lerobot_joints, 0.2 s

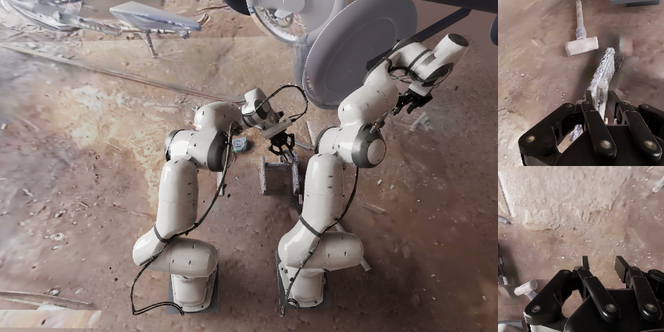R joints -1 49 -65 -66 43 92 123, 563 -668 344, 0 1 -100, -3 -100 -1, 46. L joints -11 47 -20 -87 -33 106 -27, 474 -207 138, -60 -49 -63, -37 87 -32, 29. Camera -164 11 1269, 46 -2 -89, -4 -100 1
{"right_j1.pos": -1.1, "right_j2.pos": 49.3, "right_j3.pos": -65.0, "right_j4.pos": -66.5, "right_j5.pos": 43.3, "right_j6.pos": 91.5, "right_j7.pos": 122.9, "right_grip.pos": 51, "left_j1.pos": -10.6, "left_j2.pos": 47.5, "left_j3.pos": -20.0, "left_j4.pos": -87.1, "left_j5.pos": -32.5, "left_j6.pos": 106.4, "left_j7.pos": -26.6, "left_grip.pos": 33}

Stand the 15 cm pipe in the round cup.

{"right_j1.pos": -1.1, "right_j2.pos": 49.3, "right_j3.pos": -65.0, "right_j4.pos": -66.5, "right_j5.pos": 43.3, "right_j6.pos": 91.5, "right_j7.pos": 122.9, "right_grip.pos": 51, "left_j1.pos": -9.0, "left_j2.pos": 44.1, "left_j3.pos": -19.9, "left_j4.pos": -84.9, "left_j5.pos": -32.1, "left_j6.pos": 100.4, "left_j7.pos": -29.2, "left_grip.pos": 32}
